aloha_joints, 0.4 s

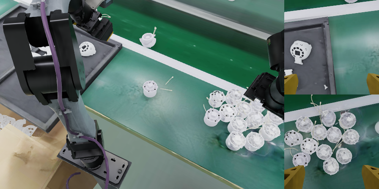R joints 26 74 69 -63 17 39, 275 -151 198, 44 -12 -89, -28 -96 -1, 66. L joints 33 91 84 -65 15 41, 315 382 199, 39 -6 -92, -18 -98 -2, 79. Camera -133 8 698, 49 24 -84, 43 -90 0
[0.575, 1.586, 1.472, -1.141, 0.267, 0.721, 0.85, 0.454, 1.299, 1.196, -1.101, 0.302, 0.677, 0.71]

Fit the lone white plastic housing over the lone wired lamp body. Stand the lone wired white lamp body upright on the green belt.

[0.653, 1.752, 1.492, -1.044, 0.333, 0.904, 0.84, 0.624, 1.439, 1.150, -1.023, 0.445, 1.023, 0.70]
